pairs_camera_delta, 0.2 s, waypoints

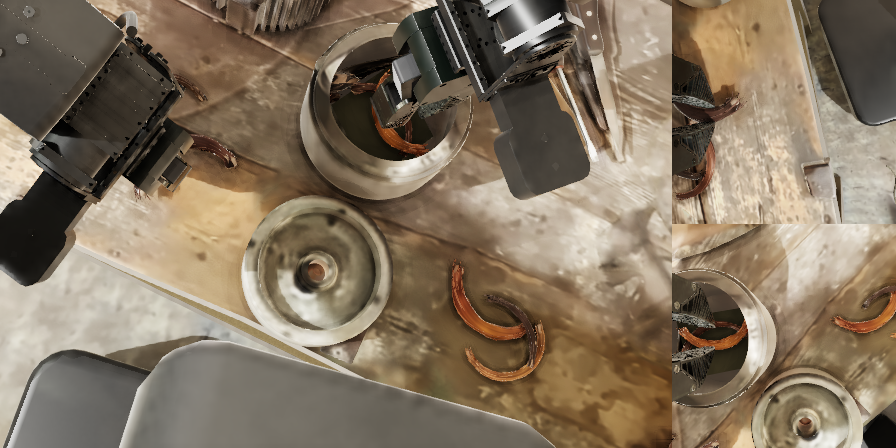R 66 -99 779, -17 20 97, -92 33 -23, 19. L -168 -60 814, -9 5 100, -80 -60 -4, 14. Camera 840, 17 -19 -97

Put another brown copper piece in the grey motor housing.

R: position x=+20 y=+19 z=-8 rotation rx=-0.5 ry=+0.1 rz=-2.7 grip=+1 | L: position x=+22 y=-12 z=-29 rotation rx=+2.1 ry=-0.1 rz=+7.2 grip=-14
